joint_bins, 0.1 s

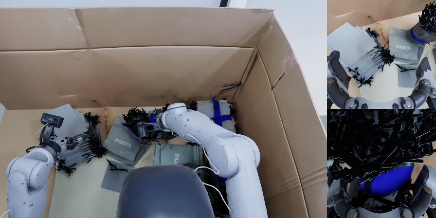R joints -150 97 112 -65 -6 -25 -2, 558 21 175, 28 40 -87, 90 20 39, 121. L joints 80 -52 -111 -124 38 -5 -75, 459 350 336, 78 -20 -59, -25 -97 0, 121. Camera 78 -6 1226, 47 -1 -88, -3 -100 0

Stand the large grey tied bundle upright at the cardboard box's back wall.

126 128 128 129 128 129 128 255 128 128 128 128 128 128 128 255
